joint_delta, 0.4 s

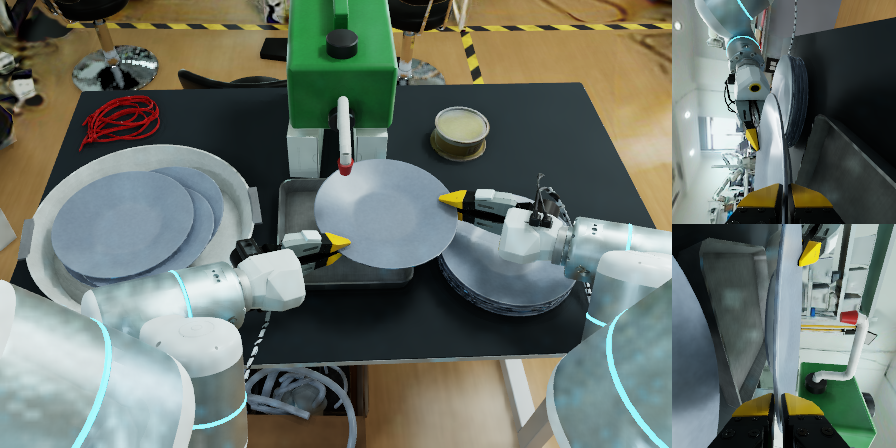R joints -73 95 -46 119 -8 62 -130, 705 -176 103, 41 89 -19, 6 18 98, 5. L joints 53 82 66 132 33 105 117, 609 6 108, 44 -85 -28, -19 21 -96, 3. Camera 57 38 845, 63 -2 -78, -2 -100 1

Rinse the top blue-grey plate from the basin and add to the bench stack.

R478513503486502469499495 L455466531488512550497497
